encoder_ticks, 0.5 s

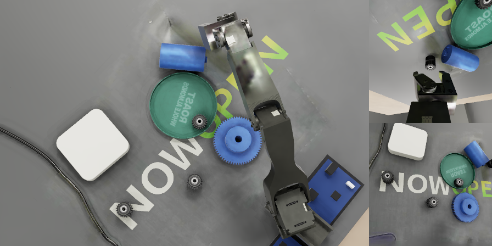R joints 29 45 -42 63 -181, 197 -114 44, 35 -20 -91, 49 87 0, 33. Camera 67 103 714, 12 -14 -98, -76 -65 0
2376,2563,1570,2766,-6,33

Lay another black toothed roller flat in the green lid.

2384,2575,1634,2694,-3,19
